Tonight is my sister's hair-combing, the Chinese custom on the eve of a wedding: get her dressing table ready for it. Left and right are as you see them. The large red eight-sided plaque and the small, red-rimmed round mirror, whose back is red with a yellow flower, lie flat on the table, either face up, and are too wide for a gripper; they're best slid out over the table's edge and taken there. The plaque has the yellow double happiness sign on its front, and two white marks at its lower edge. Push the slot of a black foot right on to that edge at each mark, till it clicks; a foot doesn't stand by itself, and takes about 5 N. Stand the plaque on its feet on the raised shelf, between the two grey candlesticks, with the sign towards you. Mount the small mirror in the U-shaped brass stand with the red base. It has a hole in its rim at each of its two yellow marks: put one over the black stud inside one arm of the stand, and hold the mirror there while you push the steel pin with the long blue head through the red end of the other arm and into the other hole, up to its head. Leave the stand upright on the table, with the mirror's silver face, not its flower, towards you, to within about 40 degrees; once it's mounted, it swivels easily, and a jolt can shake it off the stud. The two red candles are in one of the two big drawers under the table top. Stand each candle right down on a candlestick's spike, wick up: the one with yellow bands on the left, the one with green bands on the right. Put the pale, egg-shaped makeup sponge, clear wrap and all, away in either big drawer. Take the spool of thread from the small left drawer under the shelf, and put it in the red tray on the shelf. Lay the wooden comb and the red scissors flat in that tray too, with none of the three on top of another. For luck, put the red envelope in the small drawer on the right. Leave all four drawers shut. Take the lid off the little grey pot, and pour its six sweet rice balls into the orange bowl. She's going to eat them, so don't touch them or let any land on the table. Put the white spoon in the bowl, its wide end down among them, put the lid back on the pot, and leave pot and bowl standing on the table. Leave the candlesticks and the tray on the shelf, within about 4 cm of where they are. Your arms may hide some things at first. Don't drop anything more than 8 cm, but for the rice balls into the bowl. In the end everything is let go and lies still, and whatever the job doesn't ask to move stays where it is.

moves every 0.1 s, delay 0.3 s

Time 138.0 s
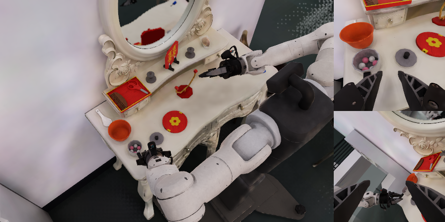C558 R540735441407491465472580553074e671708469 L481792378477570568595501532033e511678297

L494492475506492503500e508495494
L496493481505493502500e507497495
L498496488503496501500e504498497
L498498496e502499499
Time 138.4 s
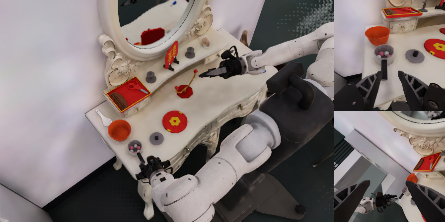C558 R540735441407491465472580553074e671708469 L478788366465560571590500544033e515676294

hold
hold
hold
hold
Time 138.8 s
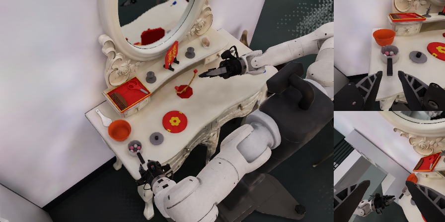C558 R540735441407491465472580553074e671708469 L478787362460557572587500549033e517675293

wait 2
L498503504
L496507508
L494507511
L494507510
L494506509
L496504507
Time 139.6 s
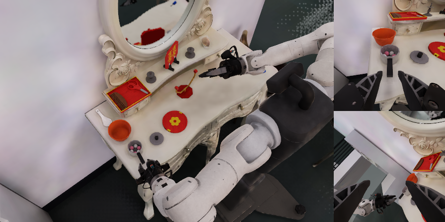C558 R540735441407491465472580553074e671708469 L477789364460557572587499549033e516677293

L496503506
L496504506
L496504507
L496504506
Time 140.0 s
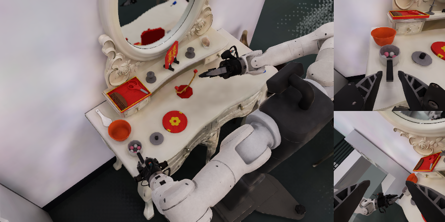C558 R540735441407491465472580553074e671708469 L475791367460557572587500549033e514681293

L496503506500499501500
L496503505
L498502505
L497502504
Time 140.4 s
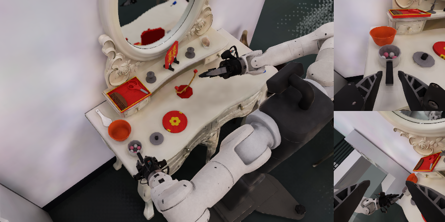C558 R540735441407491465472580553074e671708469 L474793369460557571587500549033e513684293

L497502505
L498501504
L498501503
L498502503
